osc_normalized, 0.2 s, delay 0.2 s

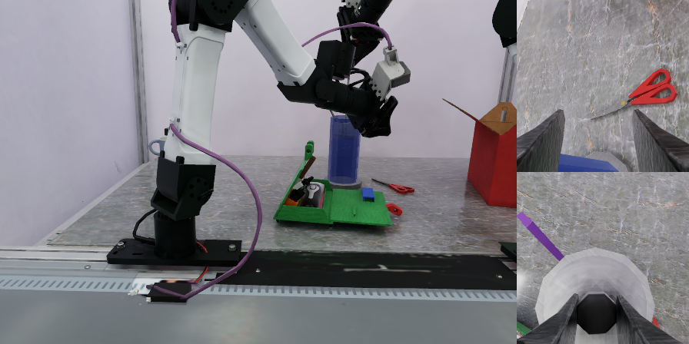R 426 -22 314, 73 28 -62, 36 -93 1, 22. L 329 -89 174, 44 -87 -23, -79 -25 -56, 41. Camera -551 157 300, 96 4 -26, 4 -100 0

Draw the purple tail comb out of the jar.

[0.000, 0.000, 0.000, 0.000, 0.000, 0.000, 1.00, 0.017, 0.078, 0.054, -0.159, 0.120, 0.118, 0.03]
